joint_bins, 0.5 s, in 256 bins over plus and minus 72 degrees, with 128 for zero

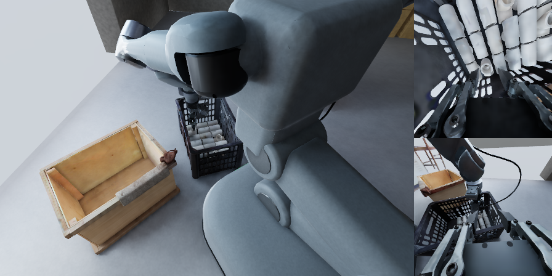R joints 13 12 -91 111 57 14 -13, 399 -142 346, 44 76 -48, 87 -50 2, 47. L joints -12 -80 99 -66 -20 18 43, 449 39 92, -1 -1 -100, -82 57 0, 44. Camera -273 395 906, 56 -34 -75, -52 -85 -1

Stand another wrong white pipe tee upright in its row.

128 128 128 128 128 128 128 120 131 129 123 130 136 127 132 111
